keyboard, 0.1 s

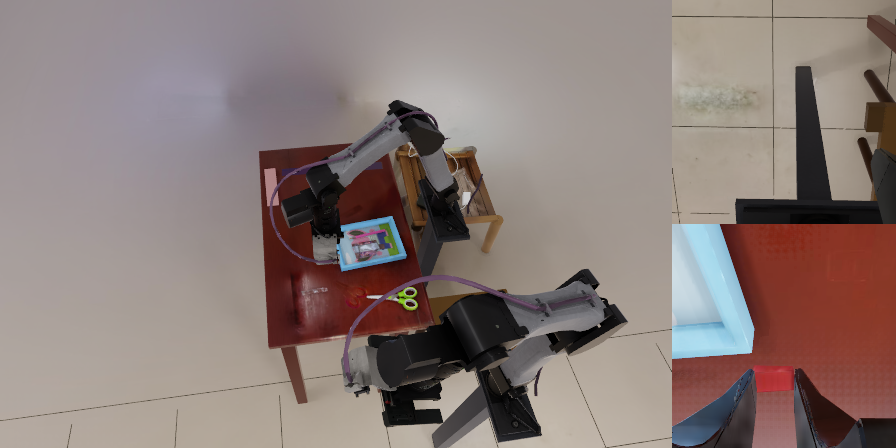R -29 1014 681, 2 100 2, -100 2 -8, 16. L 110 780 194, -43 90 -8, -14 2 99, 86. Camera 1076, 0 82 57, 100 0 0

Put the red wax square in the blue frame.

R> d13 e2 x3
